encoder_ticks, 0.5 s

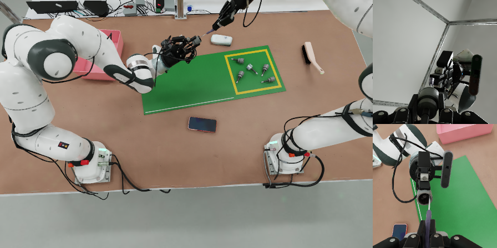R joints 19 -4 8 -110 40 110 -64, 443 -130 427, -14 59 -80, 96 -12 -26, 10. L joints -22 29 -21 -126 -140 85 51, 423 -47 366, 16 -83 54, 38 55 74, 30. Camera -174 26 1018, 31 -2 -95, -4 -100 1
2259,2002,2144,793,2500,3304,1324,10,1803,2381,1809,619,452,3017,2630,30

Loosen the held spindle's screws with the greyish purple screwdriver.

2259,1996,2139,787,2507,3302,1316,0,1803,2382,1809,619,451,3016,2629,0
